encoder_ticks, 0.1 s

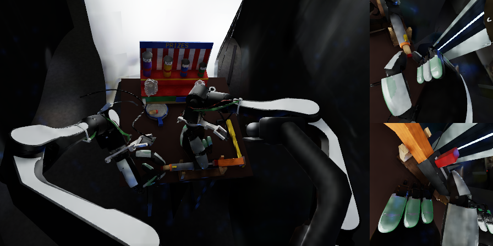R joints -15 -98 85 4 -78 -31, 263 -49 50, -90 34 -27, -29 0 96, 29, tips 45 99 68, 47 45 73, 21 76 6, 35 73 -11, 48 72 -25. L joints 39 -69 81 127 -93 113, 268 83 47, 19 -75 -63, -95 3 -32, 13, tips 31 -90 71, 31 -50 73, 20 -73 13, 36 -71 1, 49 -73 -16. Camera -34 159 800, 52 -20 -83, -16 -98 13
1874,938,3011,2089,1159,1693,29,45,99,68,47,45,73,21,76,6,35,73,-11,48,72,-25,2497,1263,2966,3497,995,3336,13,31,-90,71,31,-50,73,20,-73,13,36,-71,1,49,-73,-16

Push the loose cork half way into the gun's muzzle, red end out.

1874,938,3011,2089,1159,1693,0,45,99,68,47,45,73,21,76,6,35,73,-11,48,72,-25,2495,1258,2963,3496,998,3331,0,31,-90,71,31,-49,73,20,-73,13,36,-71,1,49,-73,-16
